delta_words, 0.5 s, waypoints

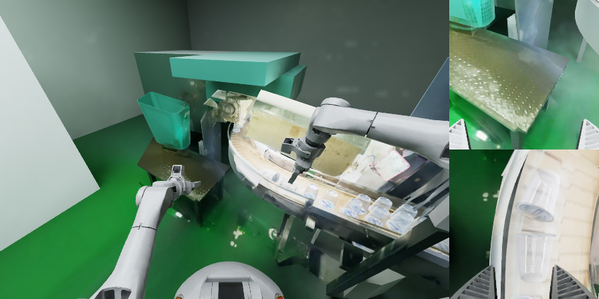R 317 519 578, 2 95 31, 51 -27 81, 60. L -197 624 639, 2 62 78, 100 0 -2, 119. Base. Camera 640, 0 54 84, 100 0 0

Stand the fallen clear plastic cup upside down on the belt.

R right 3 down 3 away 1 tipaway 0 close 1 L near 1 B503500501
